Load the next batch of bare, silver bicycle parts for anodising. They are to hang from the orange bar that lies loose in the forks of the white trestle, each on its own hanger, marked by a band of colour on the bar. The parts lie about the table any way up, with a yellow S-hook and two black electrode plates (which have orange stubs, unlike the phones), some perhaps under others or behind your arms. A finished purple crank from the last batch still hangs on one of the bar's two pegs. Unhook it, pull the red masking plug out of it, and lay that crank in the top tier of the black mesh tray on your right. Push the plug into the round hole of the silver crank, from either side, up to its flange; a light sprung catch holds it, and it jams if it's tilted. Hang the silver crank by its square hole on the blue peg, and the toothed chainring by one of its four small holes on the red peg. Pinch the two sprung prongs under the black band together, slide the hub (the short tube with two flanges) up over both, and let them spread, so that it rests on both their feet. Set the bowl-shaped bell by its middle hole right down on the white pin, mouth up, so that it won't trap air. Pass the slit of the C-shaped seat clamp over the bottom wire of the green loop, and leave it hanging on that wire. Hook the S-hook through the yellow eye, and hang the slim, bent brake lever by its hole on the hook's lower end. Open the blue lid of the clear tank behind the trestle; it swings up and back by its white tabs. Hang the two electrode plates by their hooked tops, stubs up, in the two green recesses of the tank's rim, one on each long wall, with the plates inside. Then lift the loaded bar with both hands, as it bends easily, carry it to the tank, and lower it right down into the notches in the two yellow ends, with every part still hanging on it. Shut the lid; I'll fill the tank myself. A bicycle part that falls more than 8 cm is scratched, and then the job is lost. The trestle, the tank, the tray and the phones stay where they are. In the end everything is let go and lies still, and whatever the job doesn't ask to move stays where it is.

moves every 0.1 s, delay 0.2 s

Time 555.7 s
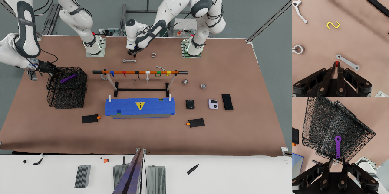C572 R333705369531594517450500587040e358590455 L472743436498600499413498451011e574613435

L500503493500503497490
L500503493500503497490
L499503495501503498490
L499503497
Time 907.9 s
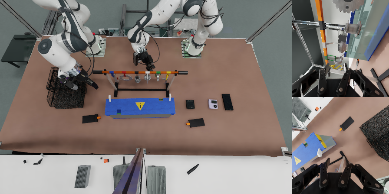C572 R410687329522597488424525560060e367591449 L514695364542488410493598484058e564619444

R522511472495515481500
R512509481496510487500
R509508485496509486500
R509505488496509483500
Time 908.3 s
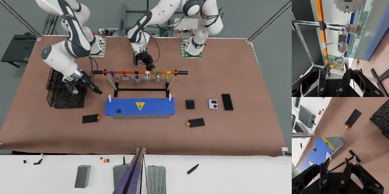C572 R418690321537590479441541569060e372592446 L513695364542488410493598484058e564619444

R507503490497507486500
R505503492497507485500
R507501493496508482500
R505501494496506486500
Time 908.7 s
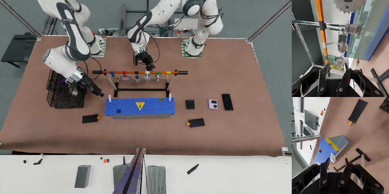C572 R421691318548583473454550573060e374593445 L513695364542488410493598484058e564619444

R503502495496506485500
R505500495496507483500
R503499495496506486500
R501499497497506484500
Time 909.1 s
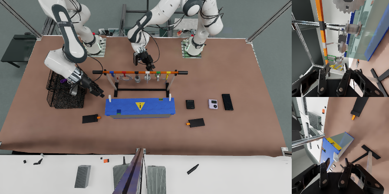C572 R424691317560572466470560574060e374593444 L513695364542488410493598484058e564619444

R502497499497506481500
R504495500496506477500
R504494502496505475500
R502495501496503482500
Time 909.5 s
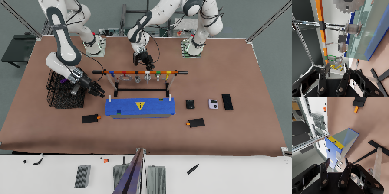C572 R425691316569559459487566574060e374593444 L513695364542488410493598484058e564619444

R500496500497501490500
R500496498497500495500
R502495497498500497500
R501496498498500498500
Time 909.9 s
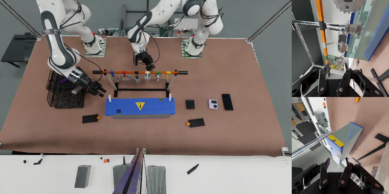C572 R425691317575549456499568573060e373593444 L513695364542488410493598484058e564619444

R501496498498500498500
R500497498
R499498498
R499499499
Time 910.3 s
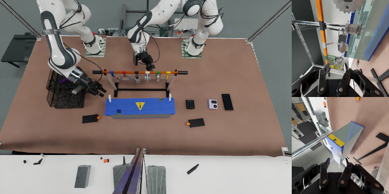C572 R426690317576547455500569573060e373593444 L513695364542488410493598484058e564619444

hold
hold
hold
hold
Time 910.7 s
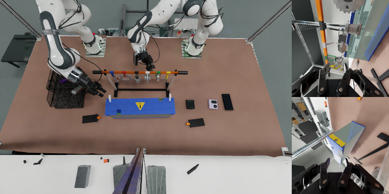C572 R426690317576546455500569572060e373593443 L513695364542488410493598484058e564619444

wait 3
R509507495
R518514491499500500500
R526520487
R531524484
R527521483
R522517483
